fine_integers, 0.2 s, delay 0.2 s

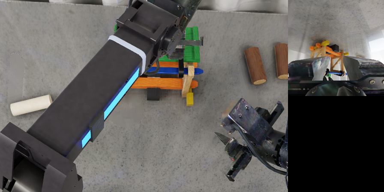R 358 -154 124, 45 57 -69, -78 62 1, 31. L 522 -14 162, 42 1 -91, 1 100 1, 32. Camera 163 2 834, 35 1 -94, 2 -100 0
35830,-15406,12382,-10266,21372,4520,3106,52190,-1395,16229,193,27113,154,3201

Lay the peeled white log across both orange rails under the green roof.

35852,-15402,12407,-10265,21363,4535,3158,50935,1635,18322,207,27088,134,3154
